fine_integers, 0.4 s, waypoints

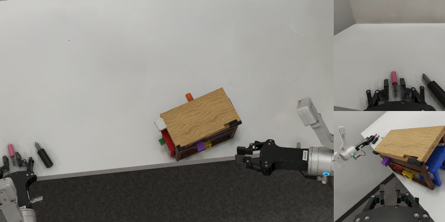R 475 -109 91, 27 93 -26, 79 -37 -48, 19. L 547 407 11, 96 20 -17, 21 -98 1, 21. Camera 193 89 1060, 38 -5 -92, -12 -99 0
47539,-10919,9149,-17990,-7215,-9184,1914,54733,40731,1115,-22931,-2467,-19376,2142

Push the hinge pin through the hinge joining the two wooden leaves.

47540,-10801,9342,-17981,-7270,-9209,1920,54940,40690,1262,-22932,-2439,-19381,0
